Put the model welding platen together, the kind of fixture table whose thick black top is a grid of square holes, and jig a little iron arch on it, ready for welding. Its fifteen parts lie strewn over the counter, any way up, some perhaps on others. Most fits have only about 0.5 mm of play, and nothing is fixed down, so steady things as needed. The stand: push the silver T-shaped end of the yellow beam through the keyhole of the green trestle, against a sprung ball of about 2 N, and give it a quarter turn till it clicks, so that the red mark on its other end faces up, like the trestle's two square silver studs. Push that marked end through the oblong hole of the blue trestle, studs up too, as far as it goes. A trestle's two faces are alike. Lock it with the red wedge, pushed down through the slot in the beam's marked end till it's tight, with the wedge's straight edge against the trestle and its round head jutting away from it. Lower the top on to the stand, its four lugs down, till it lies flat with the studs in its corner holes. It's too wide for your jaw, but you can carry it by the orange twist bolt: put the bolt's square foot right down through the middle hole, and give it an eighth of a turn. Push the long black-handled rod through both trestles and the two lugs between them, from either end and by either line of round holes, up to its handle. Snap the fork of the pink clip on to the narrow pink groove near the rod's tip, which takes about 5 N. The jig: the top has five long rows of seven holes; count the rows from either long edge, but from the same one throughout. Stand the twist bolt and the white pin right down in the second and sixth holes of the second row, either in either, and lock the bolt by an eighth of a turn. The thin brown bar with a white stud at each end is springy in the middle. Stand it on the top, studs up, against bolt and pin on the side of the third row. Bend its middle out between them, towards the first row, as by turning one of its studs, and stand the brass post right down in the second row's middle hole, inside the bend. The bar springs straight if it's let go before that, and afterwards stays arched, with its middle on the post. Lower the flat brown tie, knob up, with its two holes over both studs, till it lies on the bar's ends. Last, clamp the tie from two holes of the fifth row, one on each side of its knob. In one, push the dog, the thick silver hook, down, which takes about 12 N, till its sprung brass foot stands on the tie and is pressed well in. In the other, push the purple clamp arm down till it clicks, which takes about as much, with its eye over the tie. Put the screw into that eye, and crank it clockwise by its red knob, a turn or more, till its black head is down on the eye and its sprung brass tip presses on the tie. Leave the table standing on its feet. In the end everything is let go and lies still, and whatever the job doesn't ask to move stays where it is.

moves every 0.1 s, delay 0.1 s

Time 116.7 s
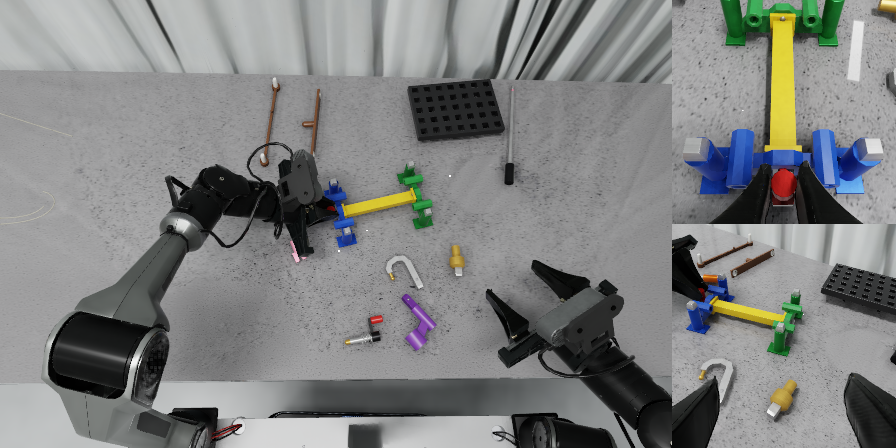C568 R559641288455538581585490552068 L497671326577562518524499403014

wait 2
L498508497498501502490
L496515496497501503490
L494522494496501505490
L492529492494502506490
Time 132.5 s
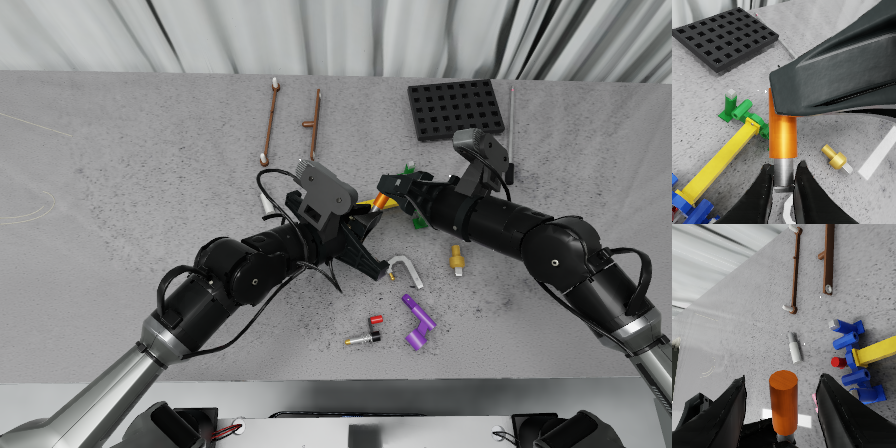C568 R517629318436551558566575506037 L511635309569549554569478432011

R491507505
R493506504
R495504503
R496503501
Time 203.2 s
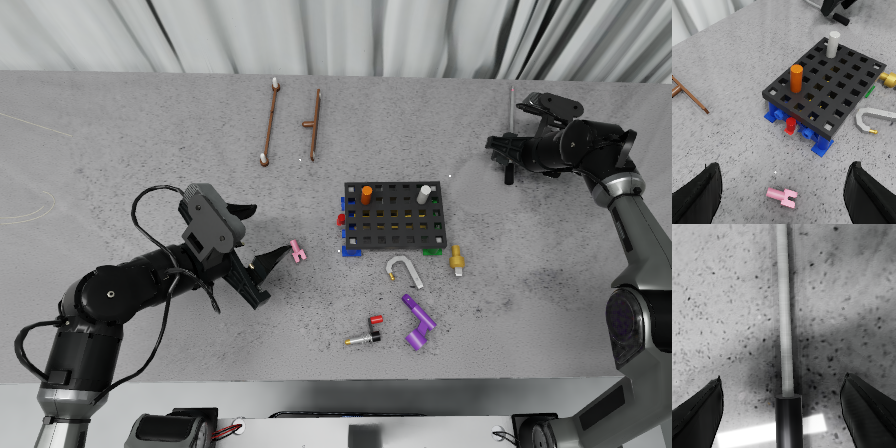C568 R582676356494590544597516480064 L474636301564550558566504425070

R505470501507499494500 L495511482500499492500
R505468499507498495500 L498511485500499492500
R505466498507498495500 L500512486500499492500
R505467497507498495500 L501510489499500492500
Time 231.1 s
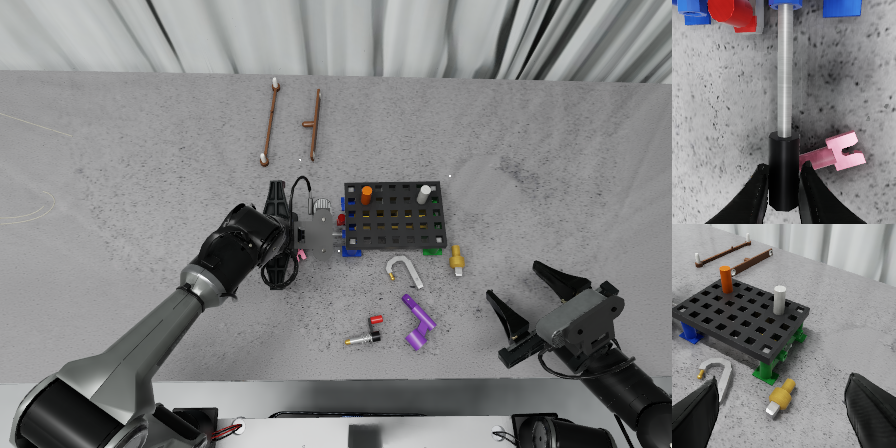C568 R559642288455538581585489552069 L480674315517593534502534406017

L507499501
L507499501
L508499502
L507499501
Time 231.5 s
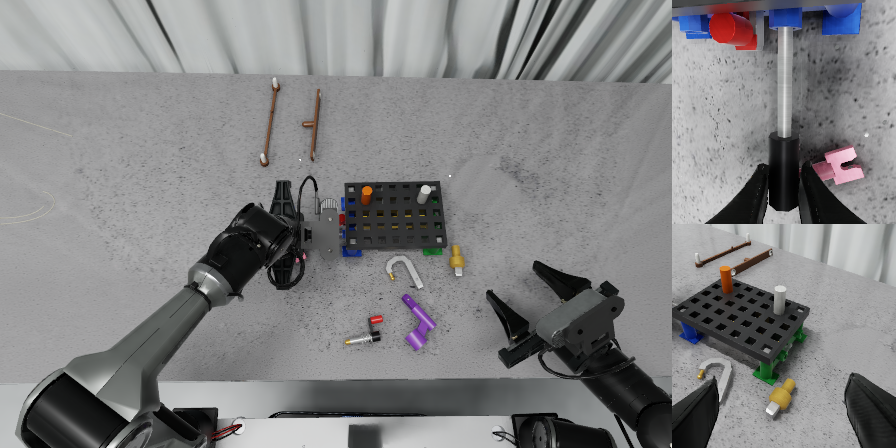C568 R559642288455538581585489552069 L482674315517593534502534406017

L508498501
L508499501
L508499502
L500500500500500500490
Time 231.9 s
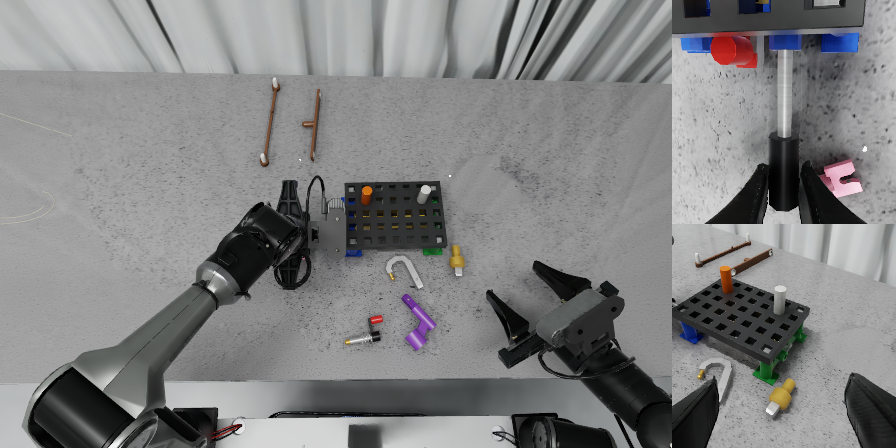C568 R559642288455538581585489552069 L485674315516593533502534406017

L500500500
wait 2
L502500500
L505500501
L505500500
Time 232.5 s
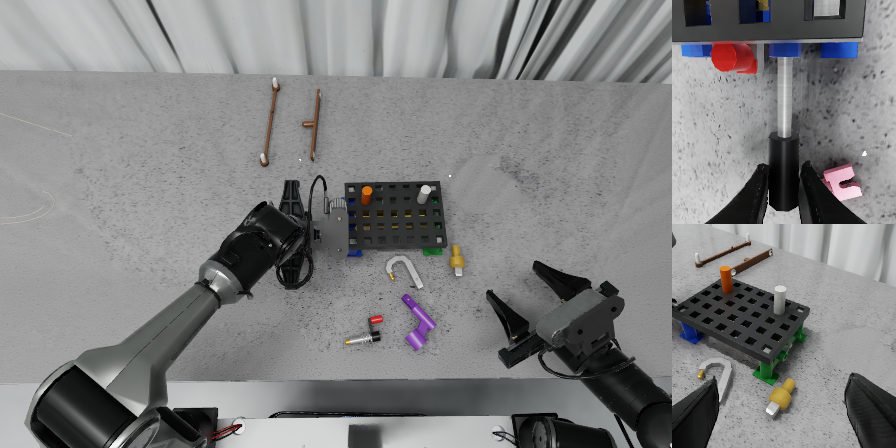C568 R559642288455538581585489552069 L485674315516593533502533406017

L507500501
L509499501
L509499501
L510499501
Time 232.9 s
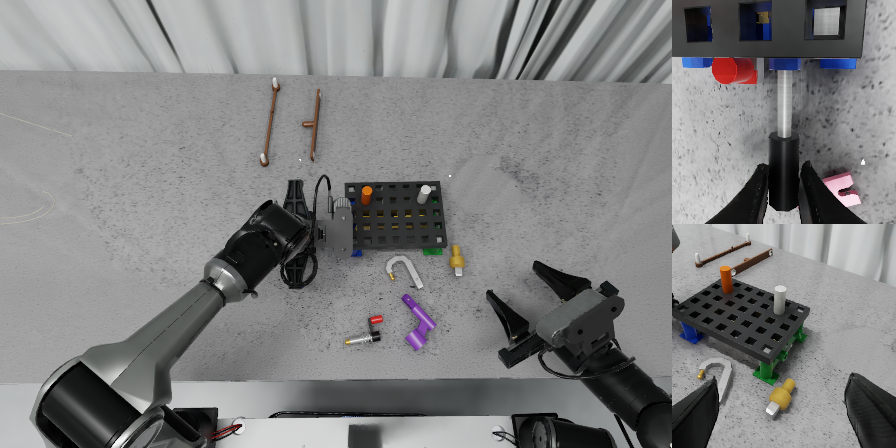C568 R559642288455538581585489552069 L487674315516593533502533406017

L510500501
L509499501
L509499501
L510499501
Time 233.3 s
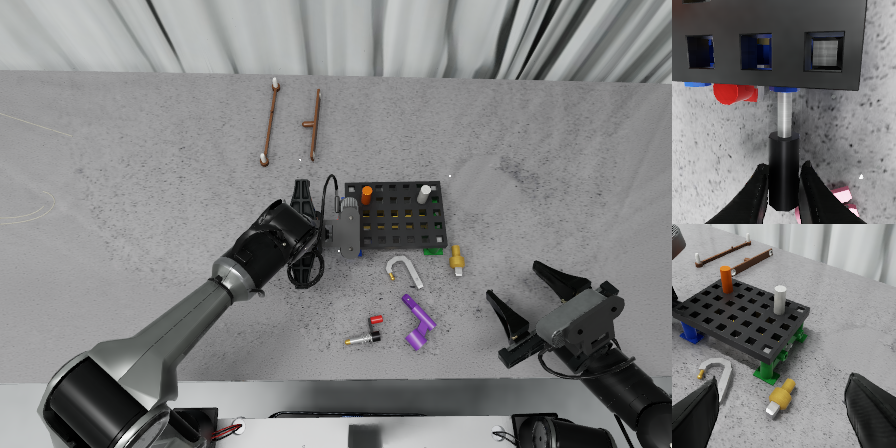C568 R559642288455538581585489552069 L490674315516593532502533405017

L509499501
L509499501
L510499500
L509499500
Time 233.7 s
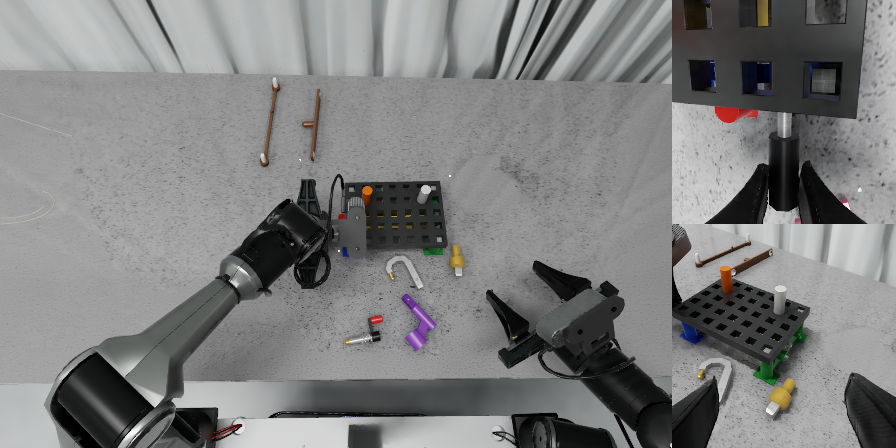C568 R559642288455538581585489552069 L492674315516593533502533405017

L509499501502501500490
L509499501
L508499500
L507499500
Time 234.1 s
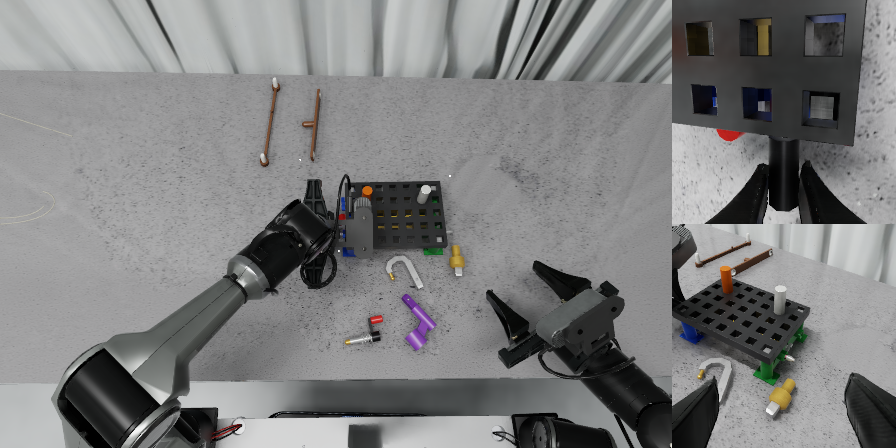C568 R559642288455538581585489552069 L494674315516593533502533406017

L505499500
L503499500
L502499500
L502499500
L502499500
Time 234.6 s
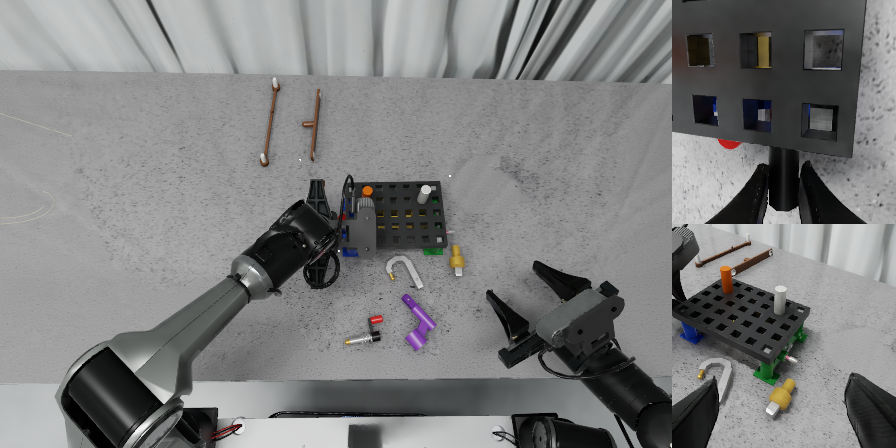C568 R559642288455538581585489552069 L495674315516593533502533406017

L502499500
L502499500
hold
hold
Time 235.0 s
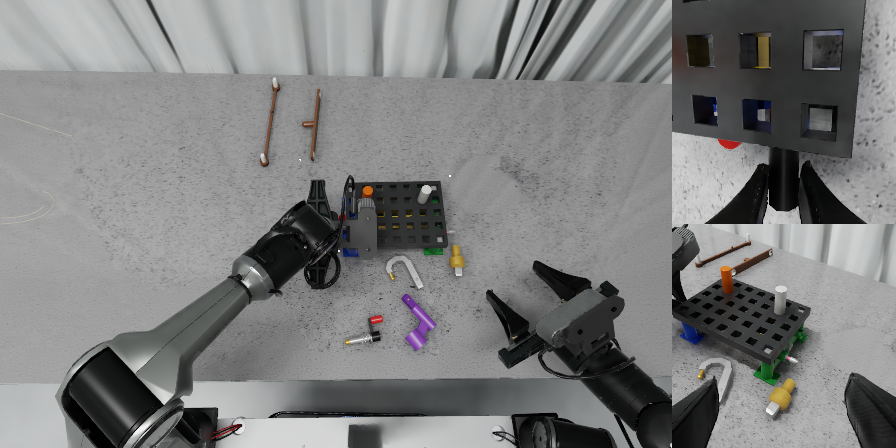C568 R559642288455538581585489552069 L495674315516593533502534406017

L499500500
L498501499500500501490
L498501499500500501514
L498501499500500501513
L498501499500500501511
L494501500
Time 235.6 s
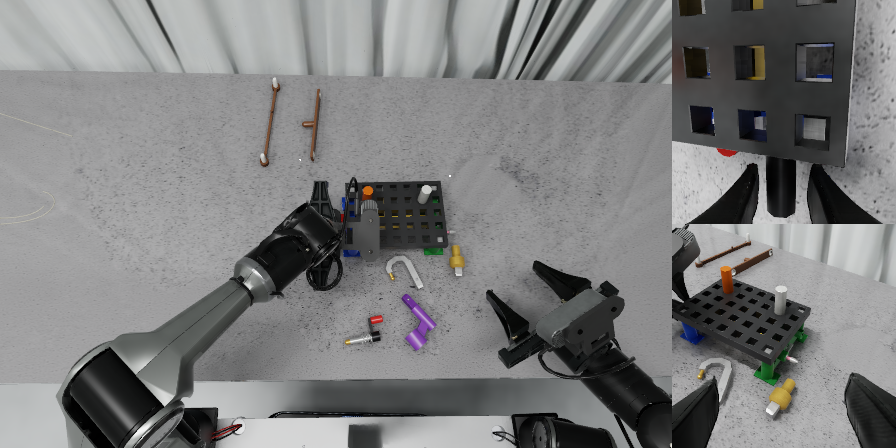C568 R559642288455538581585489552069 L497674315517593534501534406028

L492501501
L492501501
L491492497
L490482493
L488473492500497500500
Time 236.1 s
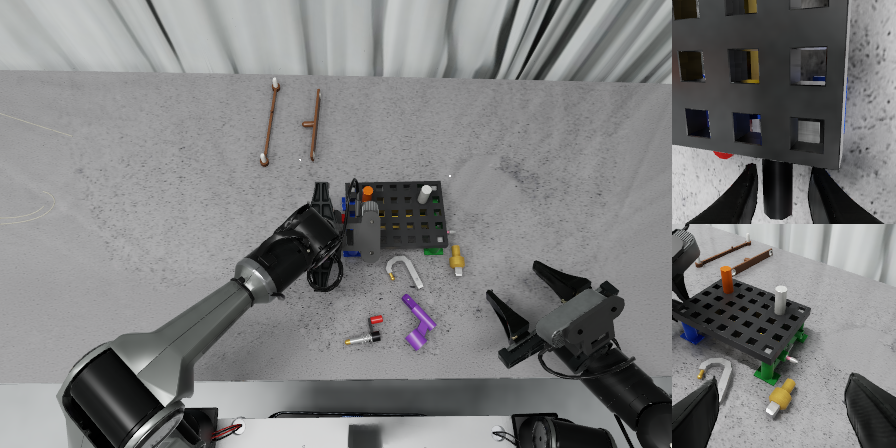C568 R559642288455538581585490552069 L496673313516593533500533406028

L488466493501495498500
L485465499502489496510
L482467503502484494510
L479470507502479492513
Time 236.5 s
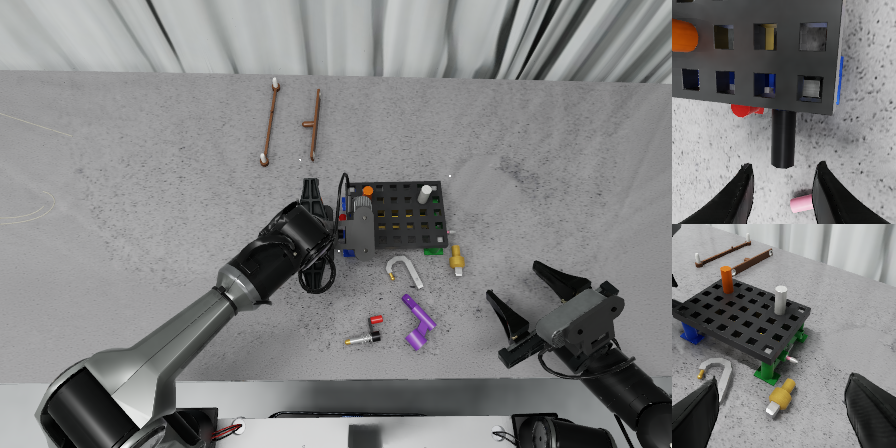C568 R559642288455538581585490552069 L492664312515592536510535407038

L477471509502478491509
L476471509503477490513
L476472508503477490509
L480476506503477490509
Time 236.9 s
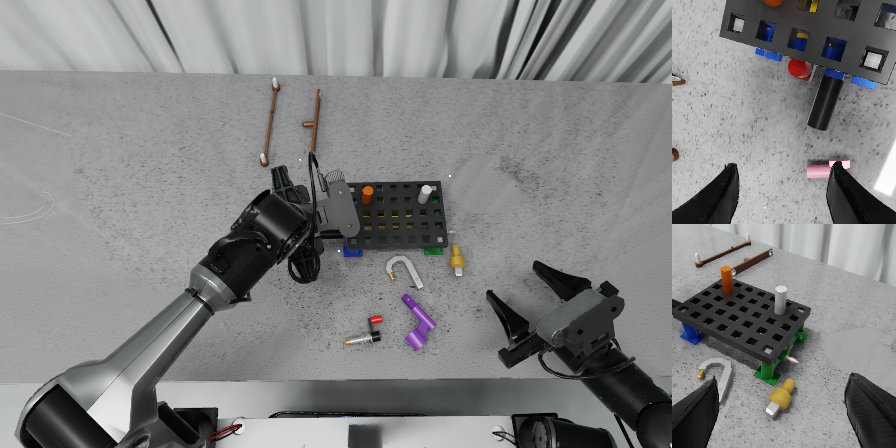C568 R559642288455538581585490552069 L485656315515590542535535413054

L483480504502477490506
L489489501500476490500
L493495499499476491500
L497501497498476491500
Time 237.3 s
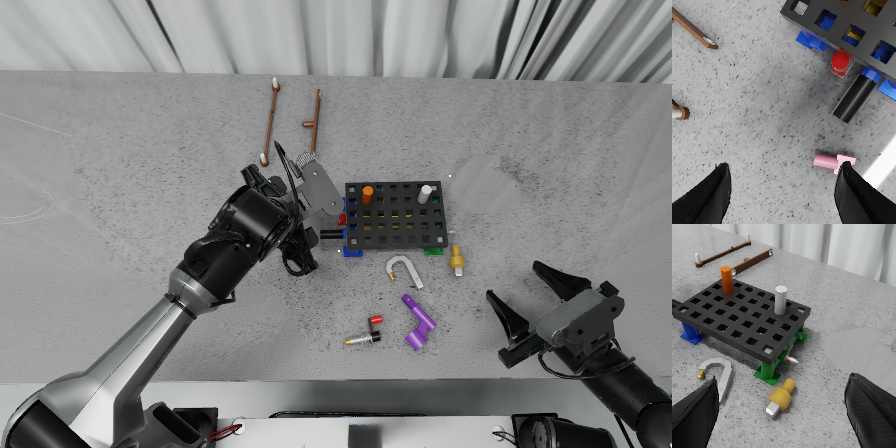C568 R559642288455538581585490552069 L482653316513588545560529426059

L499504495497477492500
L500508493496477493500
L500510493496477494500
L499511493496477494500
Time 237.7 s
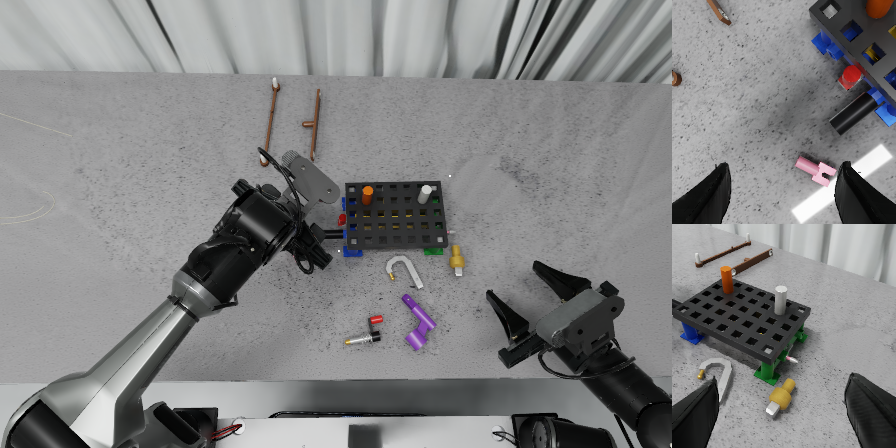C568 R559642288455538581585490552069 L482654314510589545580519444059

L499513493496477495500
L498513493496477495500
L498514493496477495500
L498514493496477496500
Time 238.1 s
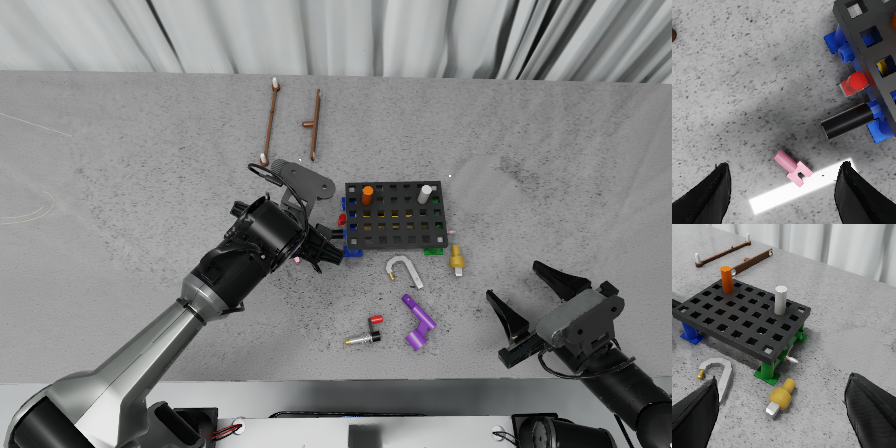C568 R559642288455538581585490552069 L483658312506590544594510466059

L498513493496477496500
L498513493496476497500
L496513492496476497500
L496514491497476498500
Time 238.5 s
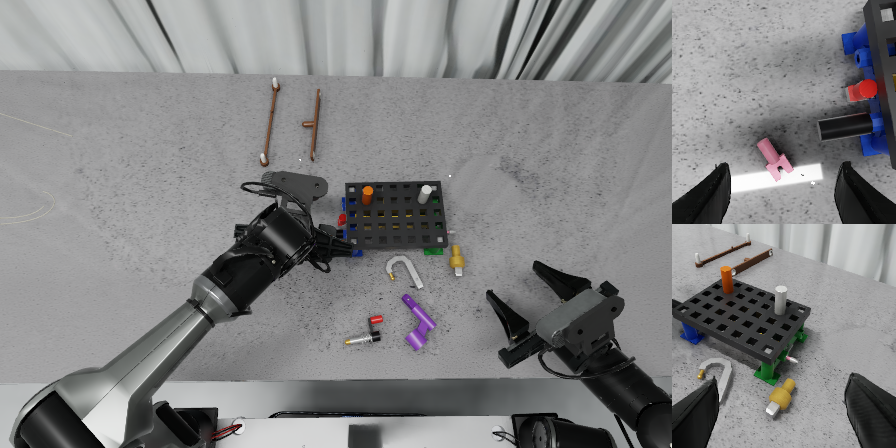C568 R559642288455538581585490552069 L484661310502591542600501492059

L495514491497476498500
L495513492497478499500
L494512493497480499500
L493510494498484501500
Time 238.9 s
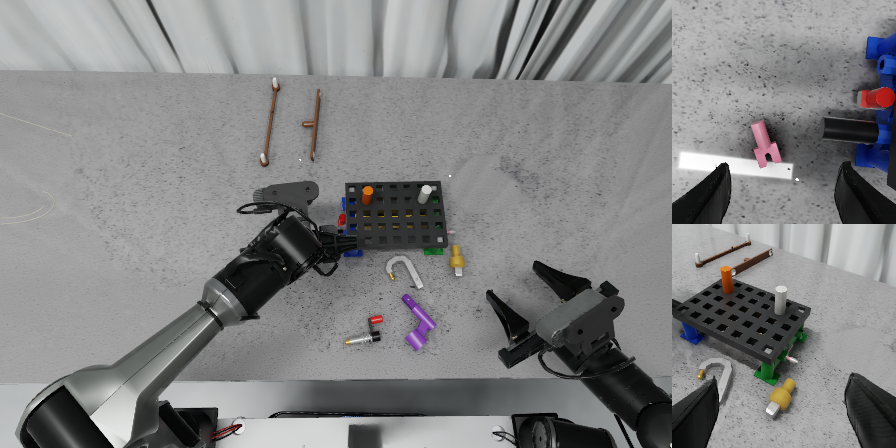C568 R559642288455538581585490552069 L485664308498592540598495517059

L493510493498484501500
L493510493498484502500
L492509494498487502500
L492508495498491503500
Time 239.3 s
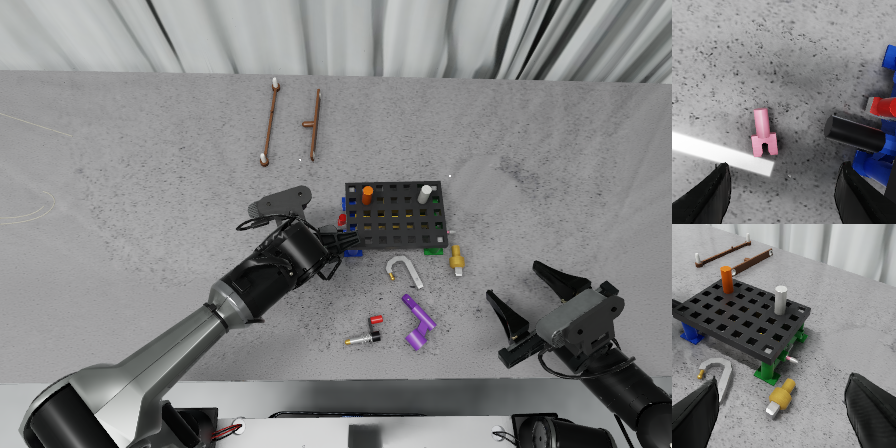C568 R559642288455538581585490552069 L485666306495592539593491534059

L491507496498493504500
L492505497499496505500
L491504498499498505500
L491504498498500506500
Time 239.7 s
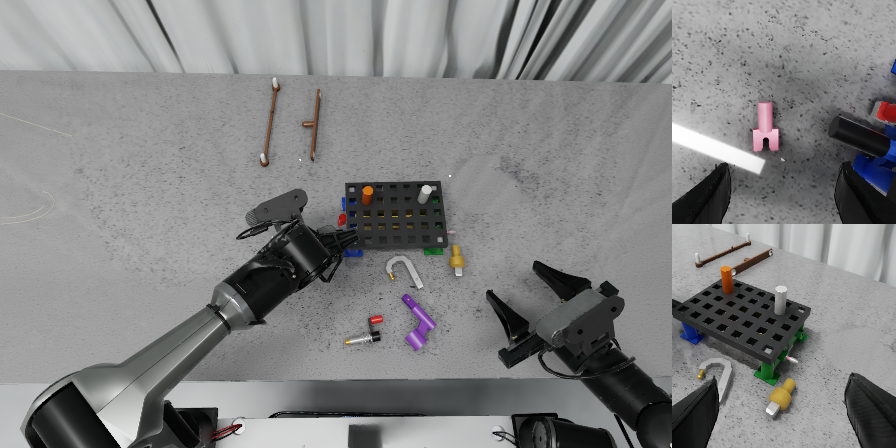C568 R559642288455538581585490552069 L485666305494592538591489540059

L491504498498500506500
L491504498498500506500
L493503499499500505500
L495501499499500503500
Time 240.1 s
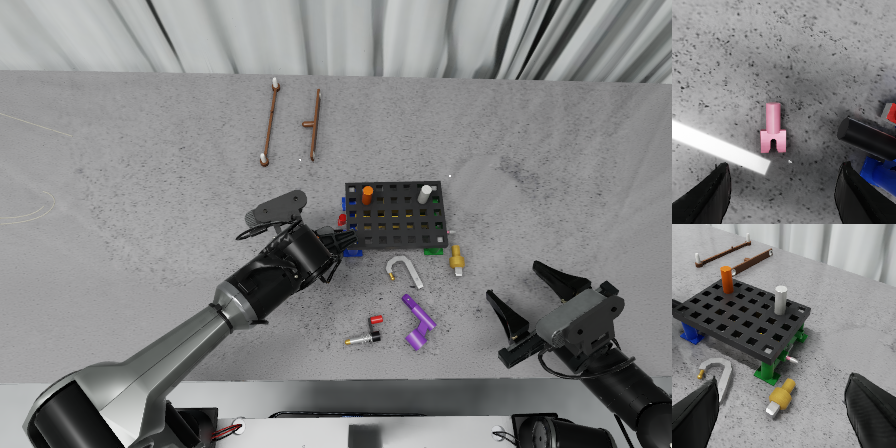C568 R559642288455538581585490552069 L484667305490592537591493540059

L498501499
hold
hold
hold
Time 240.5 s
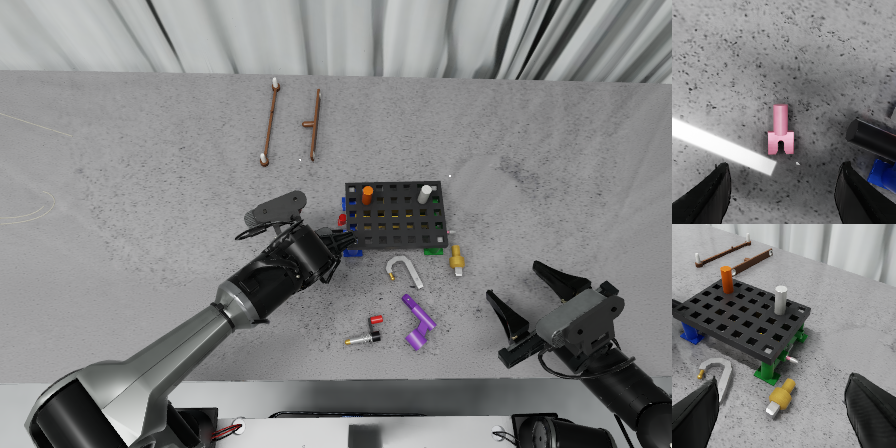C568 R559642288455538581585490552069 L483668305489592537591495540059

hold
L499508504499500501487
L498515507498499503487
L497515507498499502493
L498515508499499501493
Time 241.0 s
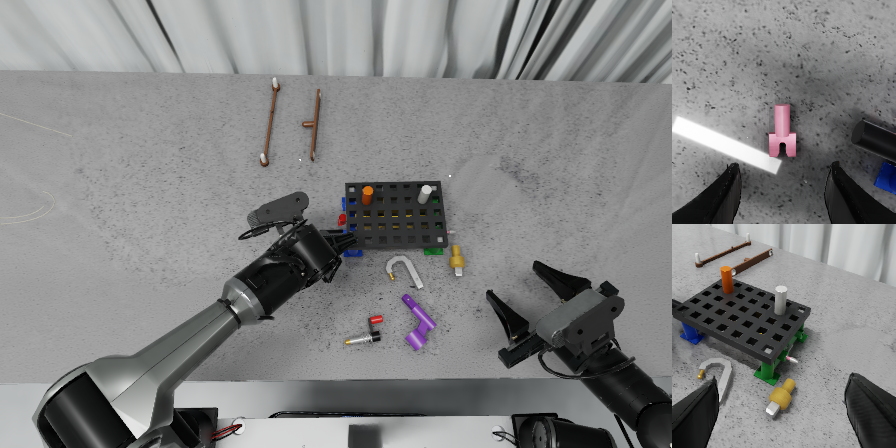C568 R559642288455538581585490552069 L483671305486593534591499540047

L498513509500499500493
L497513508
L497511507
L497510506
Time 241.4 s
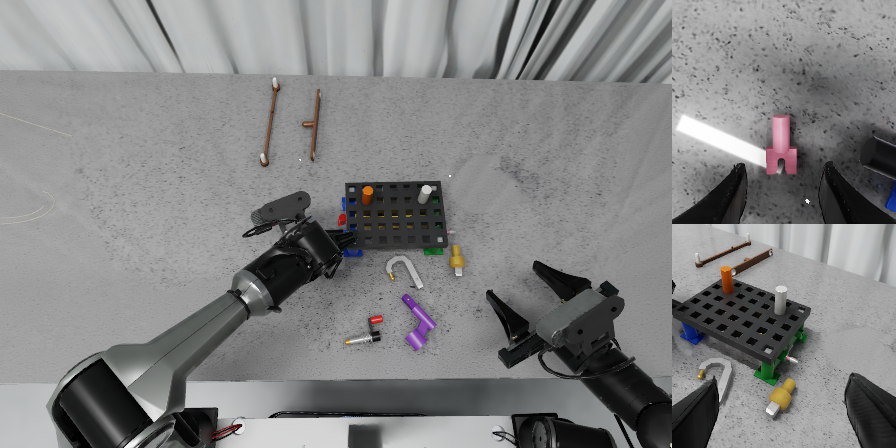C568 R559642288455538581585490552069 L482675307485593533591500541041

L498509505
L498507504
L498507505
L497508505
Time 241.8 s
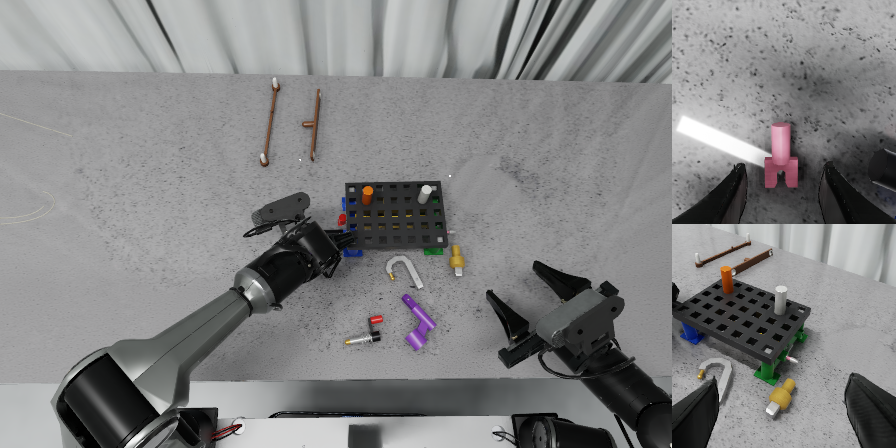C568 R559642288455538581585490552069 L482677308485593533591500541041

L497506504
L498503503
L499501502
L499500502
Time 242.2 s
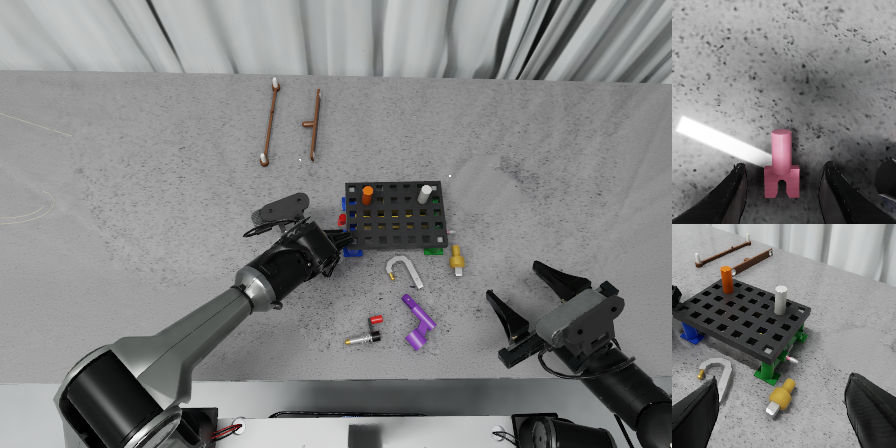C568 R559642288455538581585490552069 L482679309485593534591500541041

L499500502
L499500502
hold
hold
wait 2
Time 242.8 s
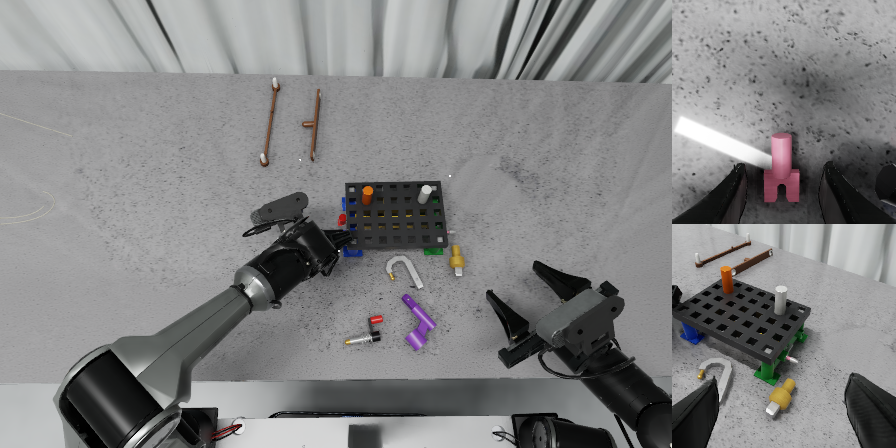C568 R559642288455538581585490552069 L482679309485593534591499541041

hold
R492494501496498505500 L500500500500499500460
R484488501491496509500 L500500500500500500460
R477482502486494512495 L500490500500500500475
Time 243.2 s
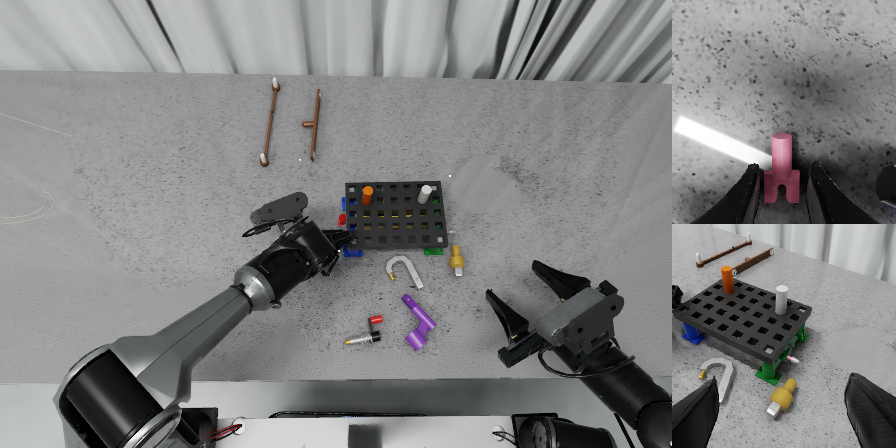C568 R557641288453539579585495553069 L482679309485593534591499541019

R473479502484493513495 L499480500500500500482
R471480501482493513494 L496473502500503499482
R470481500481493512500 L494470503499505498482
R469482499480494511495 L489474505499511495490
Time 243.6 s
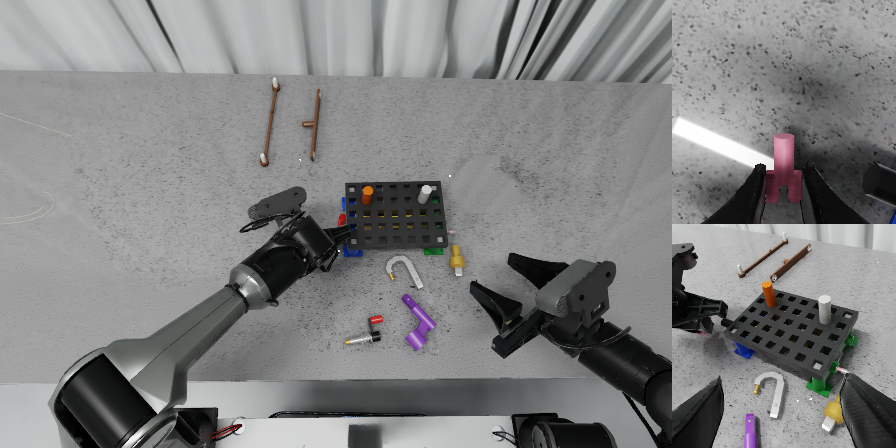C568 R548635289440545566579520558062 L481673310487593535592498540019

R468483498480494509500 L487479508499516493490
R467484498480495508494 L484481511502520491490
R466485497479495507495 L485482514505522491490
R465486495479496506494 L484481516510522491490
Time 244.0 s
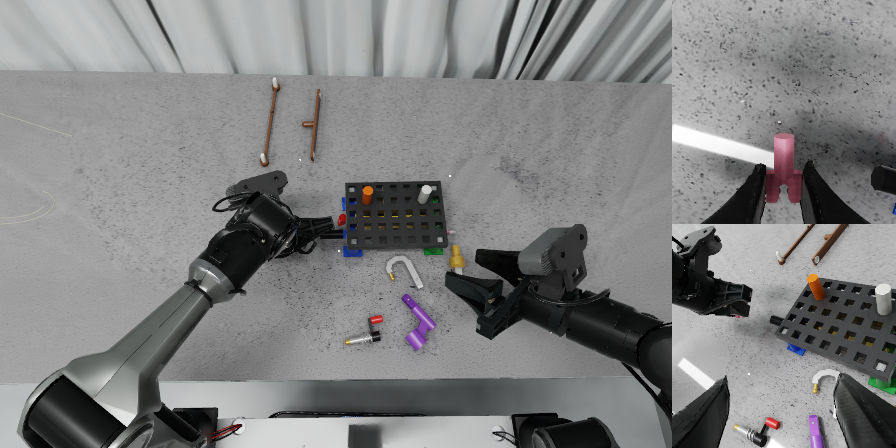C568 R537631290431553549572543555055 L474667313499594535597492523019

R465487494479496505500 L484479517513521492490
R466488492480497503495 L487476518516520493490
R467488491482498502500 L490475518517519494490
R476489491488499501500 L503476514517520495490
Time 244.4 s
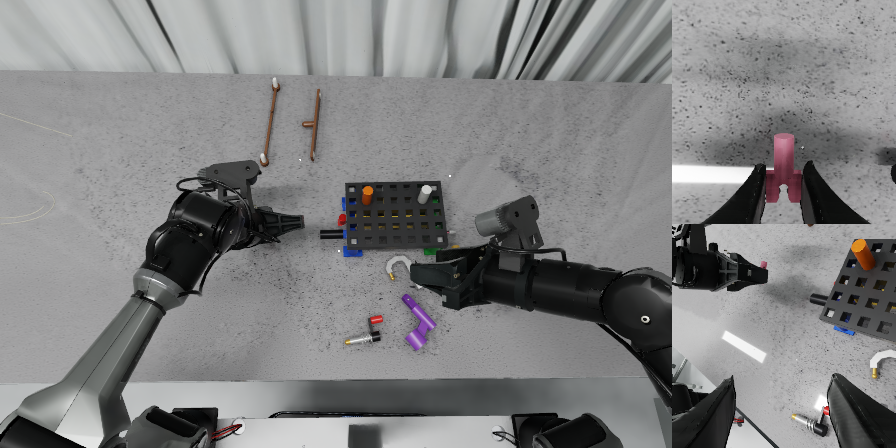C568 R524630289427561531568560543048 L465662317513589544599486501019

R485490493493500500500 L515477509516521496490
R494490494 L529478504515521496490
R499490495 L538479501514521495490
R502490496504499501500 L543479498514522495490
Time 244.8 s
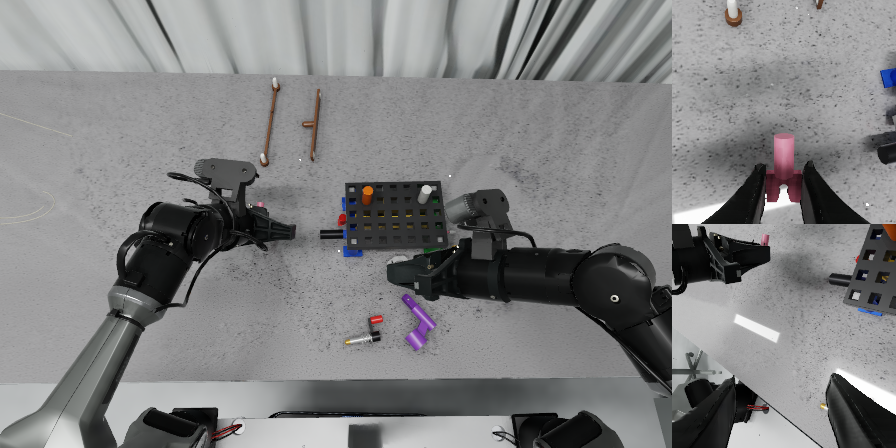C568 R519630289427564525568564536048 L469657317524583550596486476019

R503490496505499501500 L545479496514522495490
R503490496505499501500 L545478494514522495490
R503489497505500501500 L545477493515522494490
R503490497505500501500 L544476492515521494490
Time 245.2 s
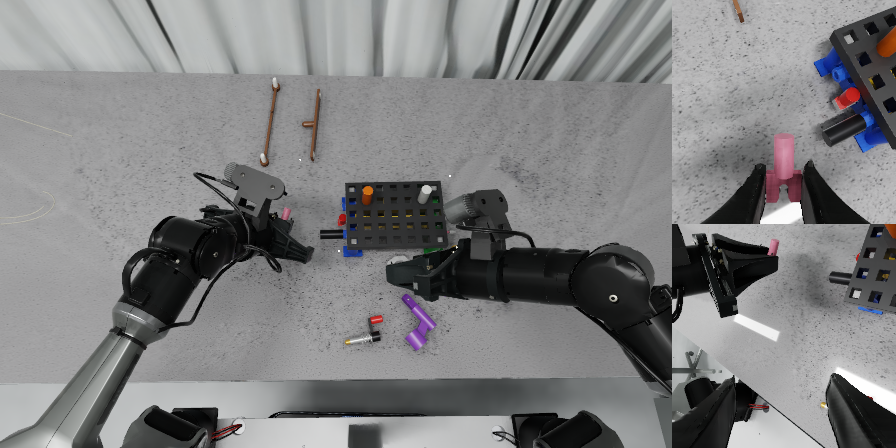C568 R519630288427563525568564537048 L480654312537578550587490452019

R502491497504500501500 L544476491515521494490
R501494499503500500500 L543475489516520493490
R500497500 L542474488516520493490
L541473487516519493490
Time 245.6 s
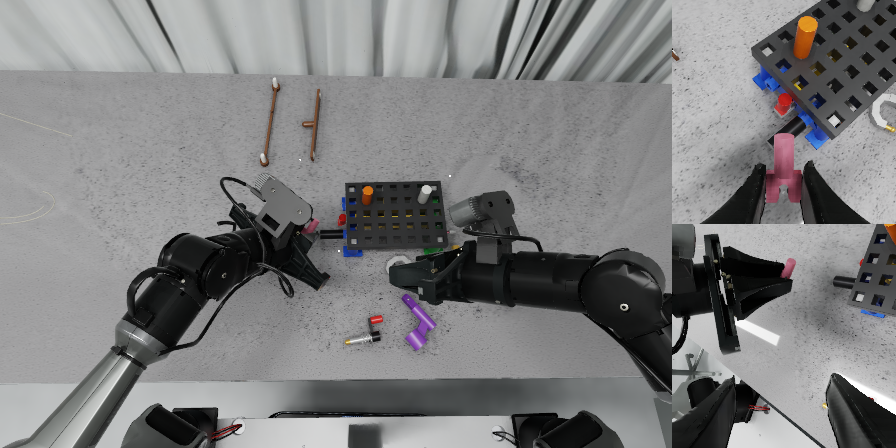C568 R520628288427562527567563539048 L490650306550572548572497431019

L540472486516519492490
L539472485516518492490
L538471483516518491490
L535471484516517491490
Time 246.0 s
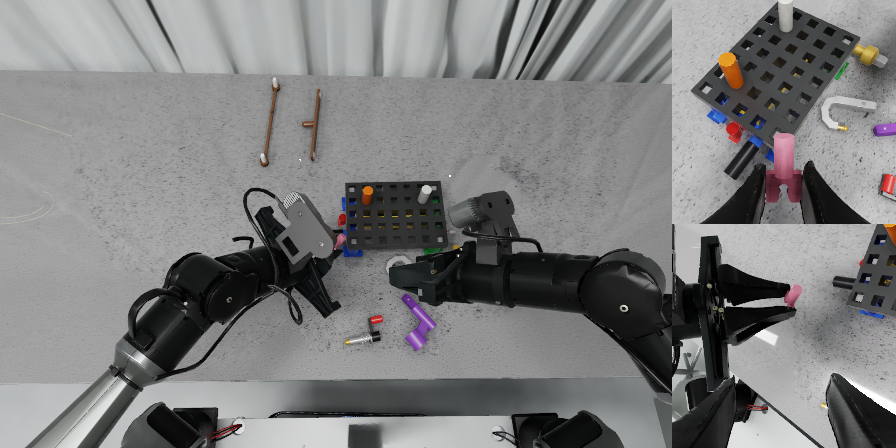C568 R520628287427563527568562539048 L499646299562565544553507416019

L531472486514514491490
L528474489512511491490
L524476492510508491490
L521478494509506491490
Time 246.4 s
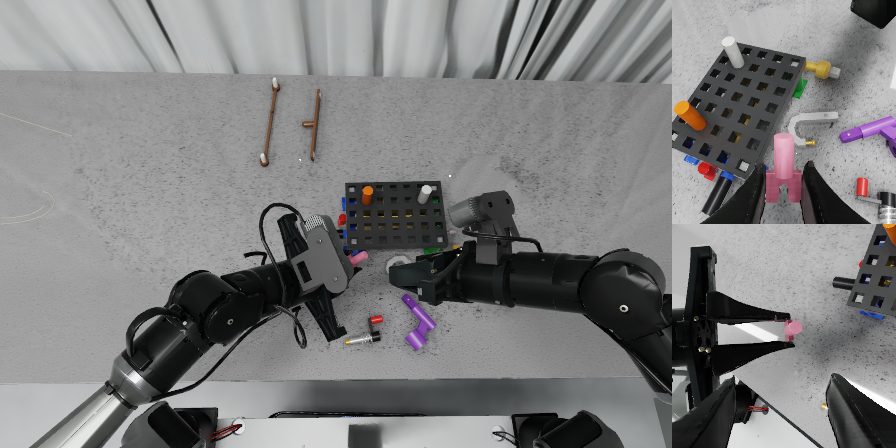C568 R520628288427562527568563539048 L505642292570560540538517409019

L519479496507505491490
L517480498506503491490
L516480499506503491490
L515481501505501491490
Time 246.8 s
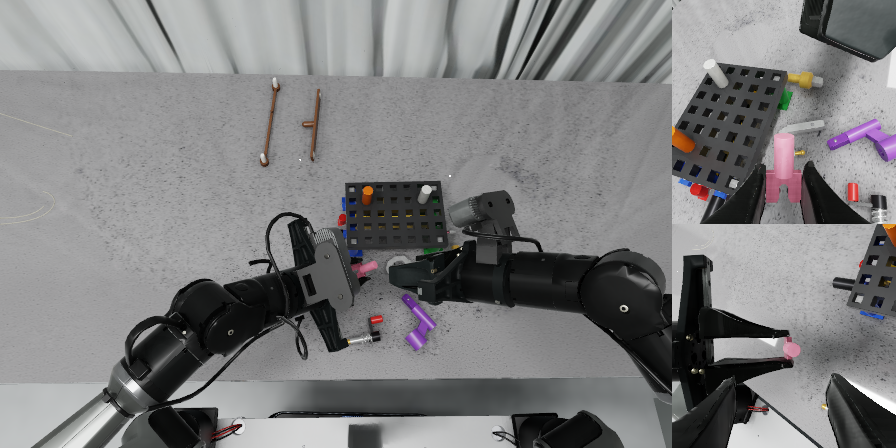C568 R520628288427562527568563539048 L508641290573557538531521407019

L515481500505501490490
L515481500504501490490
L514481501503501491490
L512482503502499491490
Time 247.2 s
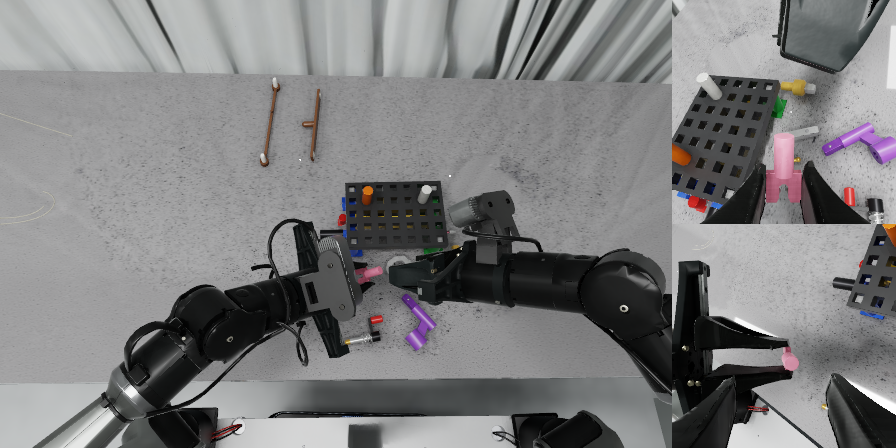C568 R520628288427562527568563539048 L509640288575555537527524407019

L511483505502498491490
L511483505501498491490
L510483506501498491490
L510483506501498491490
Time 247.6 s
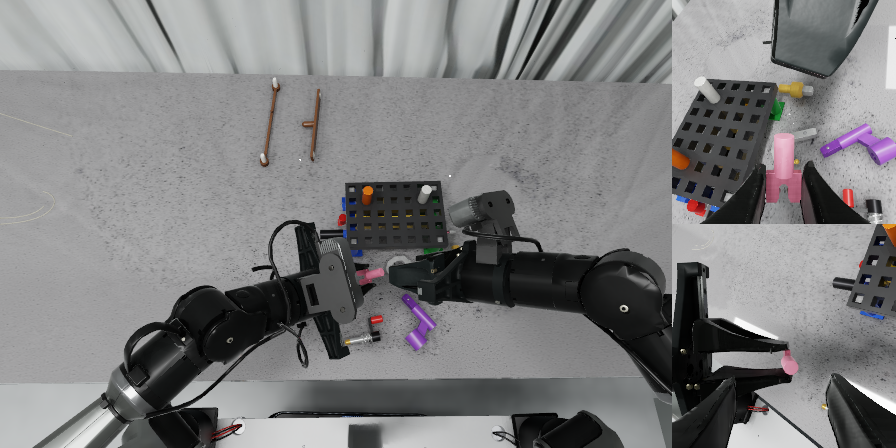C568 R520628288427562527568563539048 L509639288576554536527524407019

L509485505501498493490
L506489505501498495490
L504494503501499497490
L502499502
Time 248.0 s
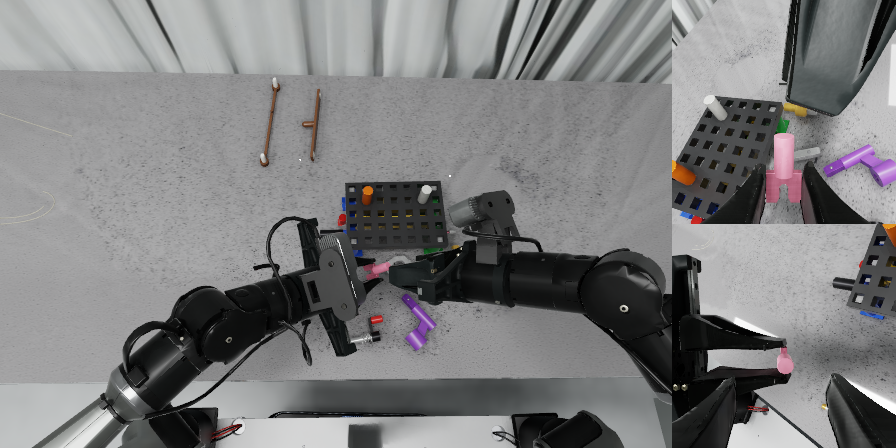C568 R520628288427562527568563539048 L511635289578549539531524408019

hold
hold
hold
hold
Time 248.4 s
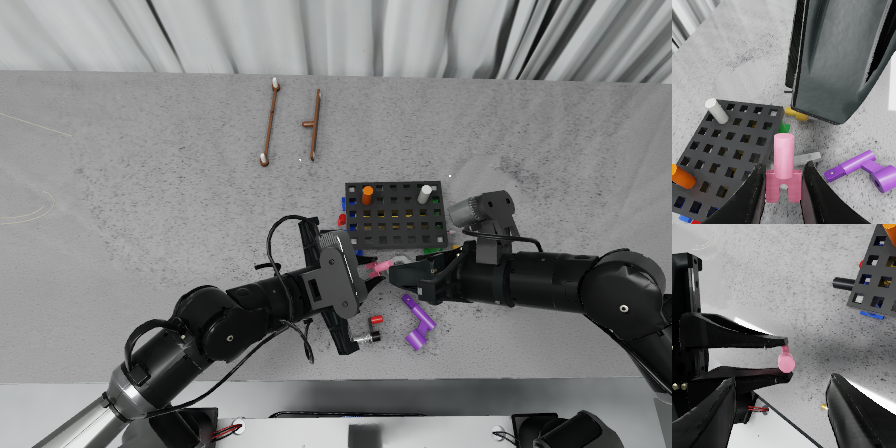C568 R520628288427562527568563539048 L512635289579548538531523408019

hold
R496504502500499502484
R492508504499499504484
R491511505499499505492
R490512505498499503500
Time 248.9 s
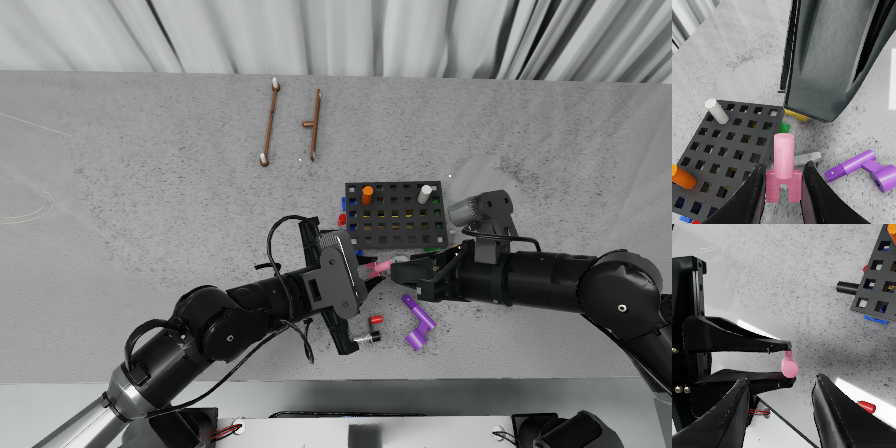C568 R518628288425560528565564540033 L512635289579548538531524408019

R491512505
R491511504
R493511501
R493511501
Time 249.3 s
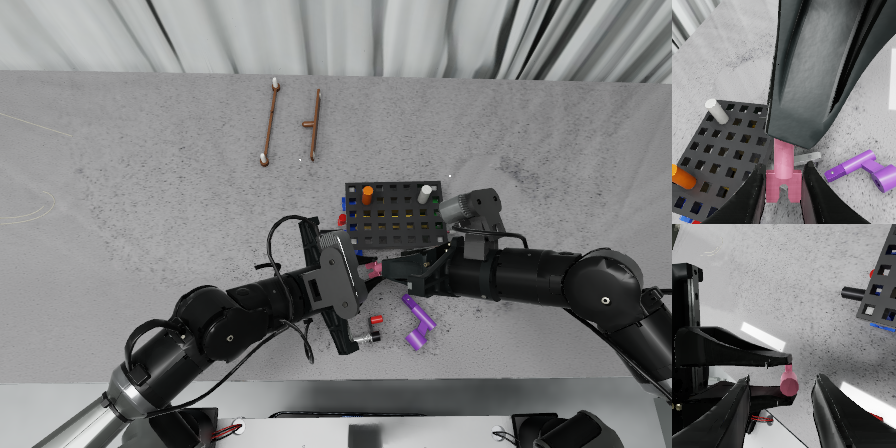C568 R516630290424559528565565540033 L512635289579548538531524408019

R492511501
R493510500
R496508499
R498507499
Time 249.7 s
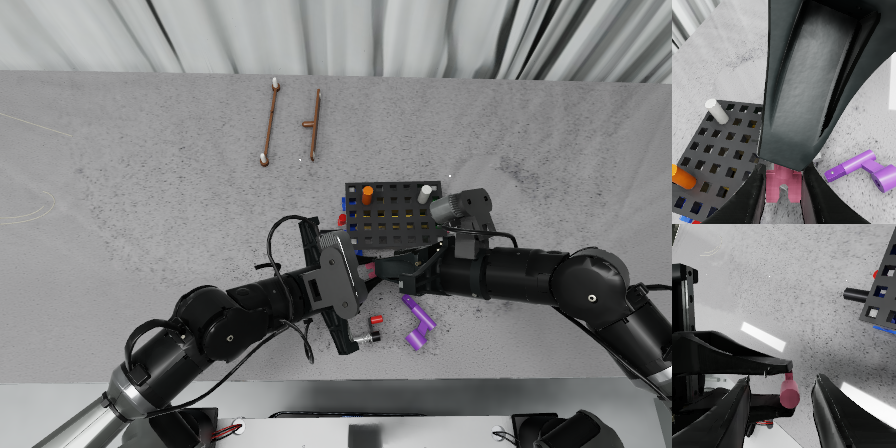C568 R515631291424559528565565540033 L512635289579548538531524408019

R499506499498499500468
R499506499498499500468
R499506499498499500483
R498504498498499500492
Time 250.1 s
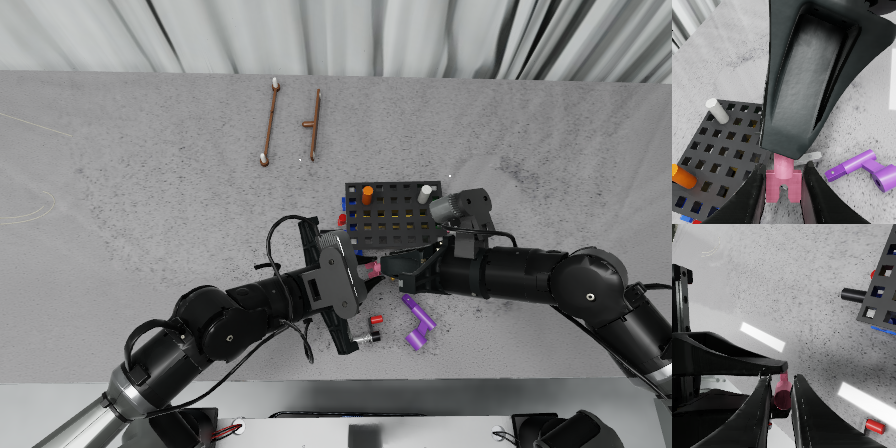C568 R515632291424559528565565540009 L512636289579548539531524408019

R498503497498499500492
R498503497499499500492
R499503498
R499502499
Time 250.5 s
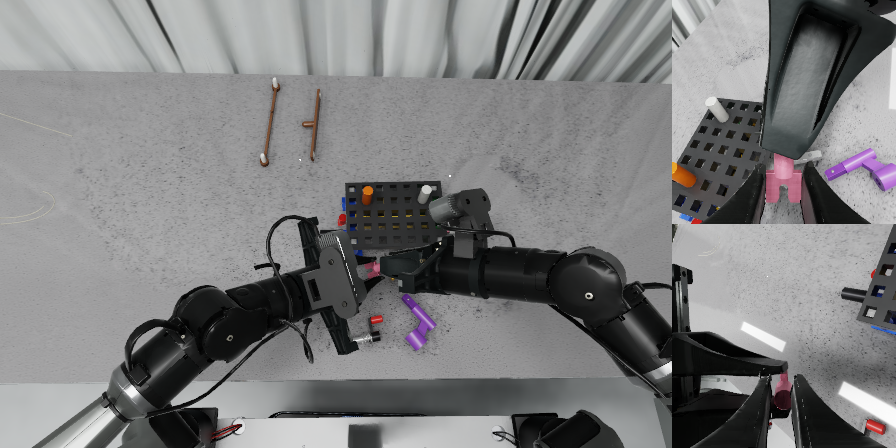C568 R515632291424559528565565540009 L511636289579549538531523408019

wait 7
L500500500
L500501500
L500501500500500500514
L500501500500500500514
L500500500500500500511
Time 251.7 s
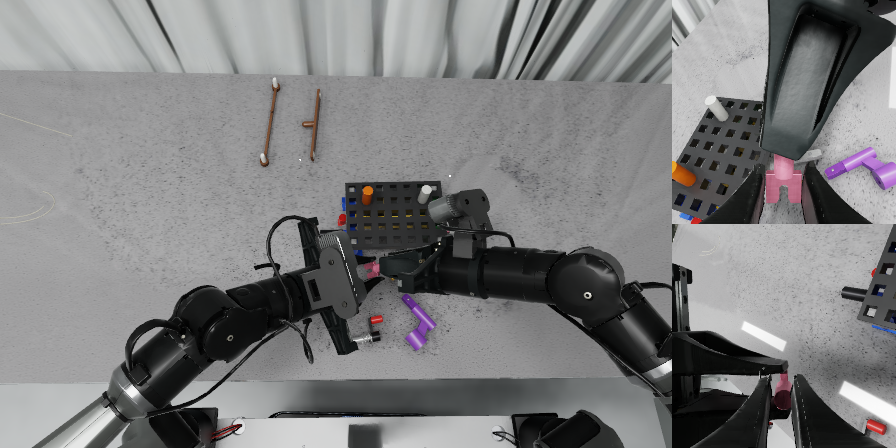C568 R514633290424559526564566540009 L512636289579549538530524408031

R503498501
R504497502 L499501501
R503497502 L499502501
R503497502 L491497497
R503497502 L484492493
R502497501 L473492491499498500500
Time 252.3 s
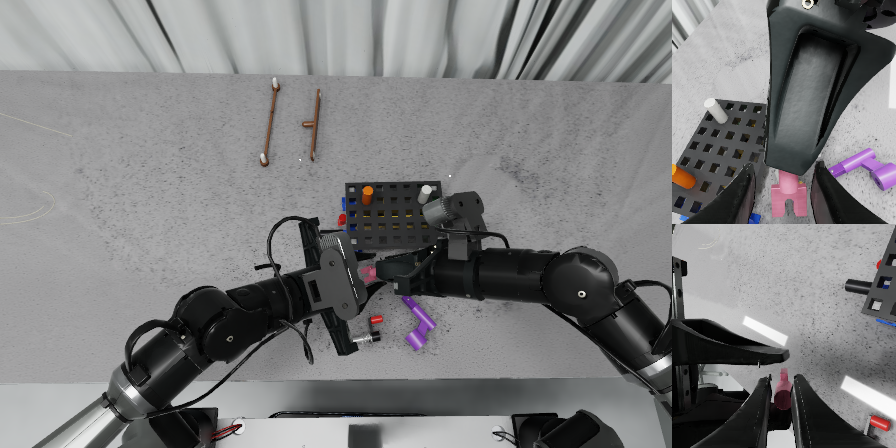C568 R514633290424559525564566539010 L510635289579548539530524408031

R501498500 L465494490497497501500
R506497504501502496492 L460504495495494501510
R511496507502504492492 L458514498493492501510
R513495509502505490492 L462518500492492500506
